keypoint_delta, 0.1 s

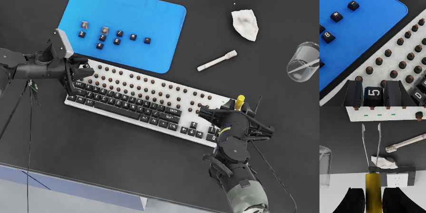R 181 853 333, 25 60 76, -95 2 30, 13. L -189 908 465, 72 62 32, 42 -2 -91, 16. Camera 990, 0 93 36, 100 0 0

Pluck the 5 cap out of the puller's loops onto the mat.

R498509500483500505509499497 L468505511484508523495507493
